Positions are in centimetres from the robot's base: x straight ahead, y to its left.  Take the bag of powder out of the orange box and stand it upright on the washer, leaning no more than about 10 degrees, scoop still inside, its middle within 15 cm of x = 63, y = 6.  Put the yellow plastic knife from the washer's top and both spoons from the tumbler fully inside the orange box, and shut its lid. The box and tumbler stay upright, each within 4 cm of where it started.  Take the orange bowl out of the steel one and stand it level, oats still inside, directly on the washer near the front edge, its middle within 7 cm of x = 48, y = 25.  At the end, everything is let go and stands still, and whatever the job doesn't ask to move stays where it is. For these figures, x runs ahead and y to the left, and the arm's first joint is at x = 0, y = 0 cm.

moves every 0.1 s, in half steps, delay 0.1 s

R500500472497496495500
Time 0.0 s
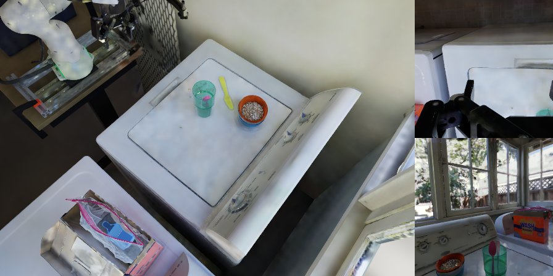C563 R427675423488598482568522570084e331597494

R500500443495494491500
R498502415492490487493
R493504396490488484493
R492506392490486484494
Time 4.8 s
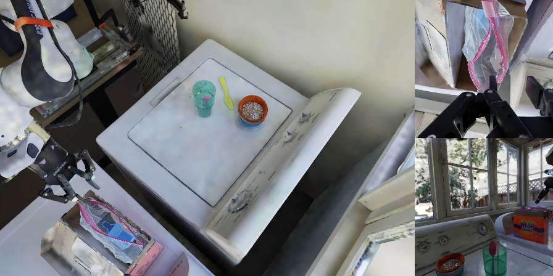C563 R426676298545582463548512587037e371599435

hold
hold
hold
hold
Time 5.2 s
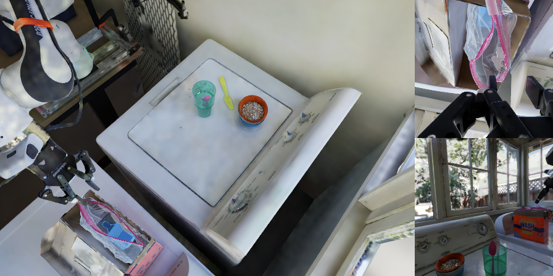C563 R427676298545581463548513587037e372599434

hold
R509518495500498500500
R516536488
R523552483
R524560477500496502500
R524558475
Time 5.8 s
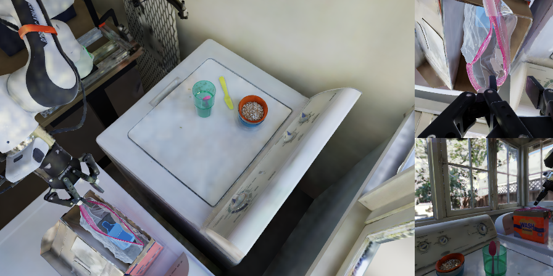C563 R429682297546581464547512587037e374601432

R520552475
R513534480
R508518487
R505502493500500500463
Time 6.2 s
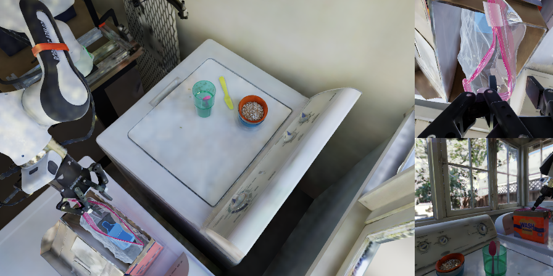C563 R432689294545582464546513588037e377604428

R503494496500500500463
R502494498500500498466
R502496500500500500476
R502498502500500500486
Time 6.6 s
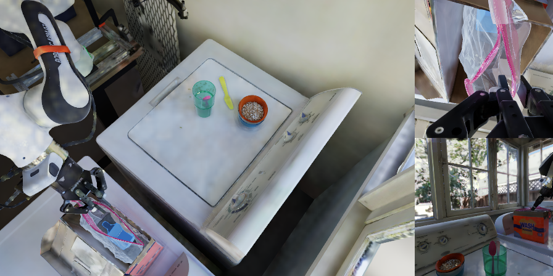C563 R432688293546581464546513588003e377605428

R502500502500500500495
hold
hold
hold
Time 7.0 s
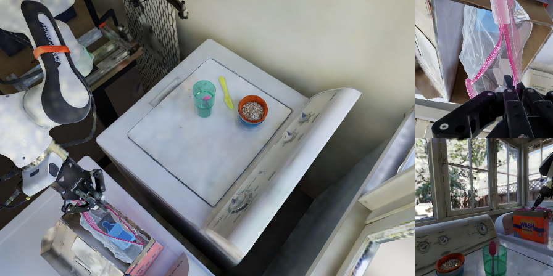C563 R432688294546581464546513588001e377605428

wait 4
R500476502
R500454502
R500432502
R497414504
R497426508
R493446509
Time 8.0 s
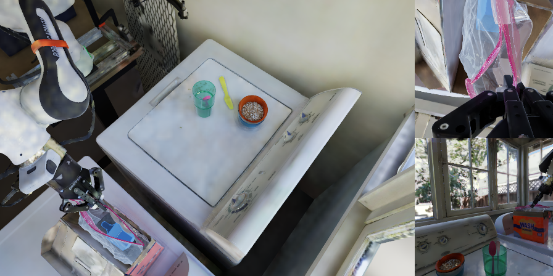C563 R433681293546580463546514588001e377604429

R489468508
R487482506
R487486506
R487486506
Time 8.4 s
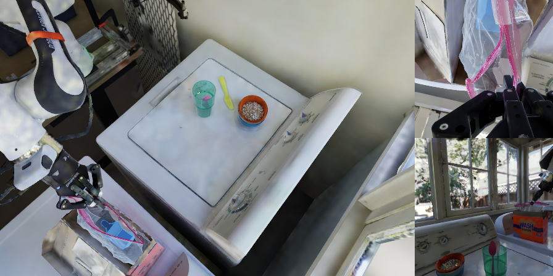C563 R433679293547580463546514588002e376603430

R489486504
R493486505
R499492504
R501498504
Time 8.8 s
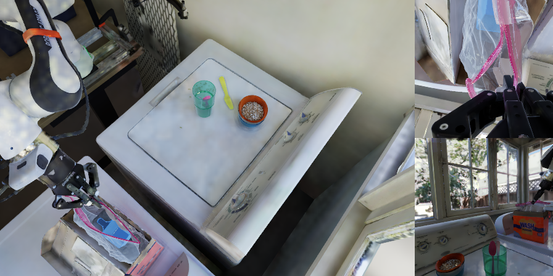C563 R432677294546581464547513588002e375602430

hold
R502504500
hold
hold
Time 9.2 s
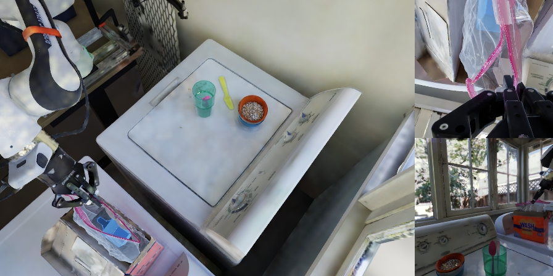C563 R432677294546581464546513588002e375602431

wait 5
R500474500
R500442500
R500396500
R500356500
R498332500
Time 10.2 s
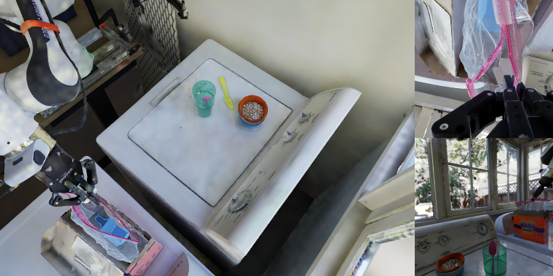C563 R432665294545582464547513588002e373601432

R498326500
R498330498
R501336496
R503342496
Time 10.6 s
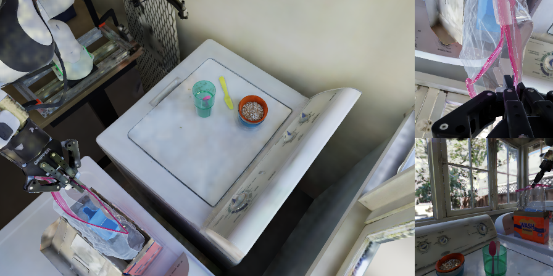C563 R432640295546581464547512588002e371599434

R506344499
R519384519500496500498
R531424539502492500498
R543460553502490498499
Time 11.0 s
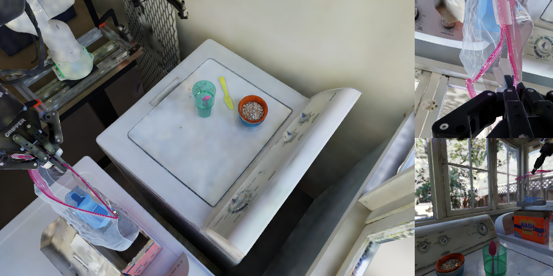C563 R433623299547581465545511588001e370599434

R547494568504490499499
R547512580507492497499
R541528593507494497499
R527522575505496497499
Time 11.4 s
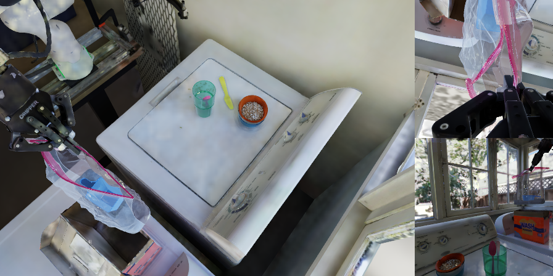C563 R440624309547583471542507590001e369597438

R523528574503498494499
R521534574505500495499
R524546580505502495499
R521536566
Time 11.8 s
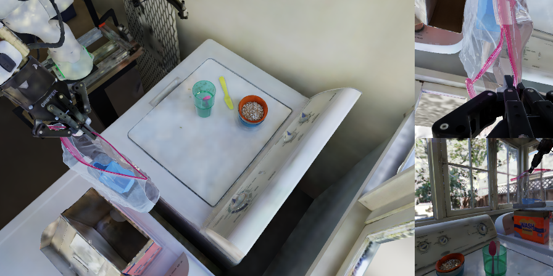C563 R443631319548584475542503591001e365594444

R522536570501500494499
R521536574501502494499
R522542580503502494499
R518530567
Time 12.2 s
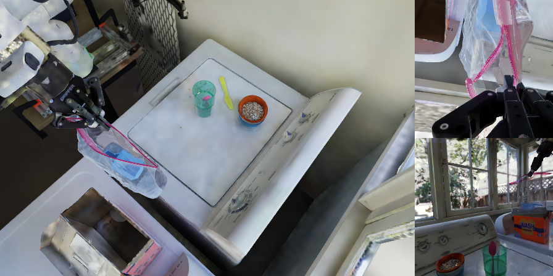C563 R446637327548585478543499590001e362592449

R518530569
R518532571497502495499
R520538580497504495499
R517528565497502495499
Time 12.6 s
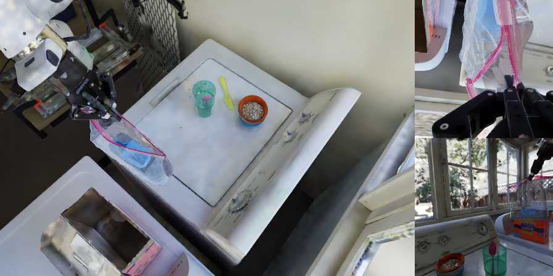C563 R449644338548585480543497590001e357591455

R516528569495502495499
R514528571491504495499
R517534579488504496499
R512524567490502497499
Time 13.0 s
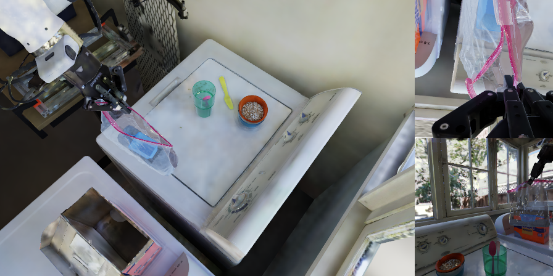C563 R452650346548585479544497590001e354590459

R512524570488502496499
R510526570486504496499
R513532577484504496499
R509522564486502496499
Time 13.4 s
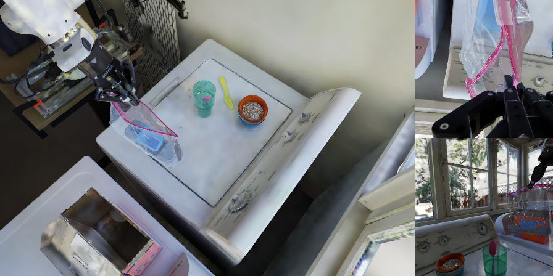C563 R454656356548584476545500589001e350590464

R508524566486502496499
R509528564484504496499
R510534570482504495499
R508524556486502496499
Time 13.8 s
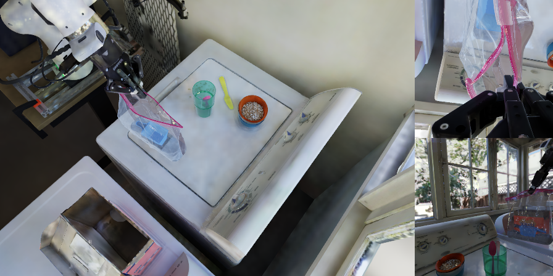C563 R457663366548583472546504589001e347590469

R502538543488502496499
R498548526489502494499
R497560518489502494499
R500548514490502497499
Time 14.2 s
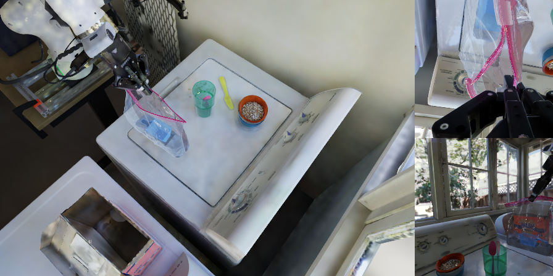C563 R457674373548582469546506589001e346590471

R503544507492502497499
R508536499493502495499
R509532491493502495499
R509530491495502495499
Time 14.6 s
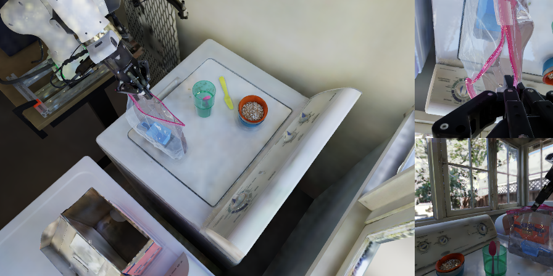C563 R456681375547582468546508588001e347590470

R510520489495502495499
R510514487497502493499
R510508487497502493499
R510506487495500493499
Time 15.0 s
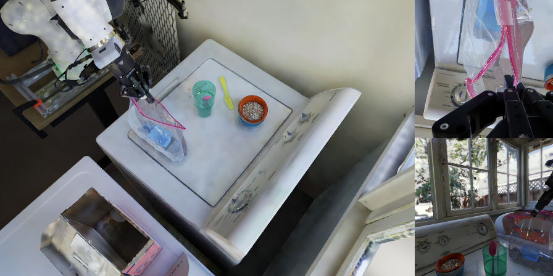C563 R457685375547582468547507588001e349590468

R508506487495500493499
R506508487495500495499
R506504487495498495499
R504504486494498497499
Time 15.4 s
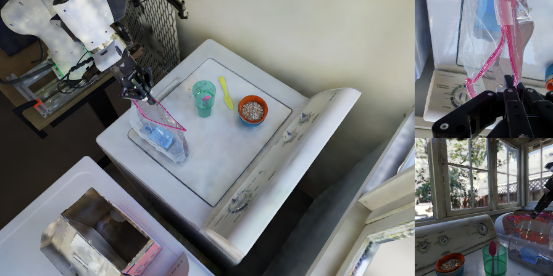C563 R457687375548582468548507588001e350590467

R504504488494498497499
R502504488496498497537
R501504490496498497537
R501502490496498497534
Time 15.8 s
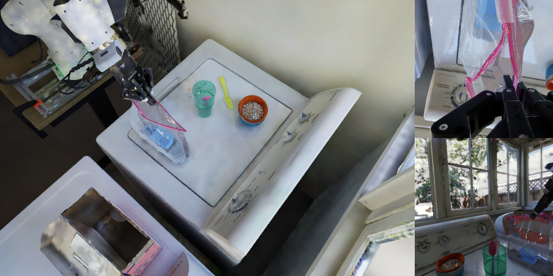C563 R457687374548581467548507588013e350590467

R501502490496498497525
R501502490496498497515
R501504492496498499506
R501504494
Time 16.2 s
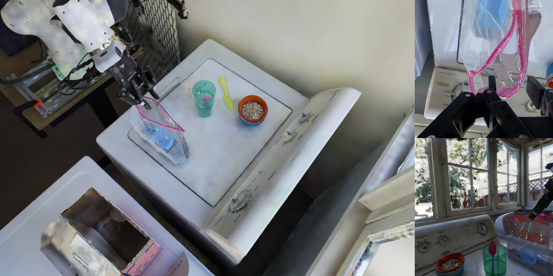C563 R458687373549580467547508588037e350590466

R500502498
hold
hold
hold
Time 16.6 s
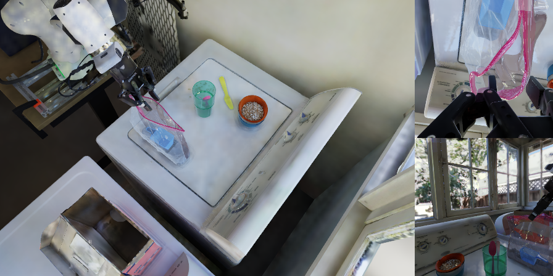C563 R458687373549580466547508588037e351590466

hold
hold
hold
hold
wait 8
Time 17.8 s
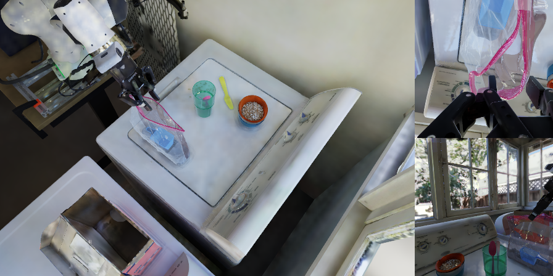C563 R458687373549580466547509588037e351590466

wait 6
R489476508
R479448517
R492426537508504503500
R510414558515506506500
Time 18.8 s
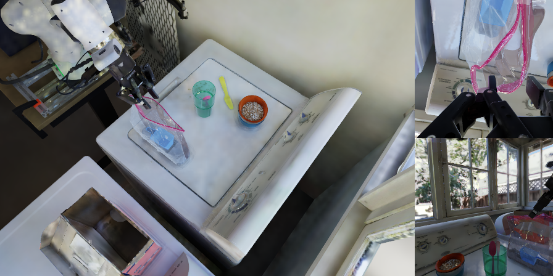C563 R457682374550580466547508588037e348590469

R539436562521510509500
R561464554523512509500
R575494541525512512500
R560510519519510511500
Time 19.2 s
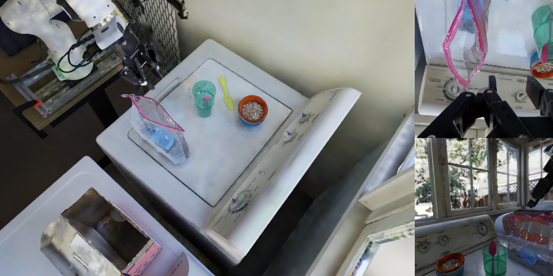C563 R464673386547584473551499586037e346590475

R565518514518510513500
R571522515520512515500
R583522525522512517500
R569518514516510515500
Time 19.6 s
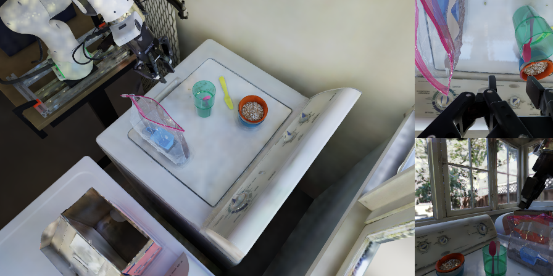C563 R472675392542589480555493584037e352590472

R568522518516510516500
R567528524515512518500
R574530535517512523500
R559524523511510518500
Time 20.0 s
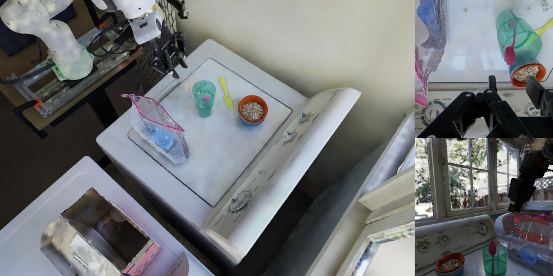C563 R481678399535593486559490580037e359590468

R559528527511510520500
R556536533511510522500
R560542543510512526500
R552534532507508521500
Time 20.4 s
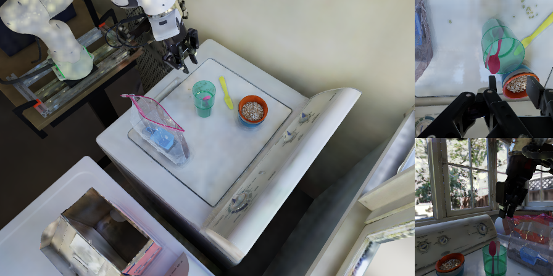C563 R489682407525596490563491577037e366591463

R554538534507510521500
R553544538509512524500
R555550549508514527500
R548542533505510521500
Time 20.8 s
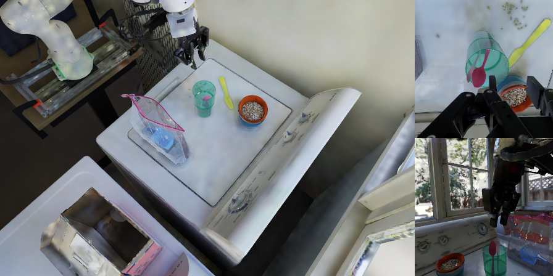C563 R493686414517598493567494574037e373593459

R550550532505514519500
R548558529503518519500
R551568536505522521500
R545556527502518516500
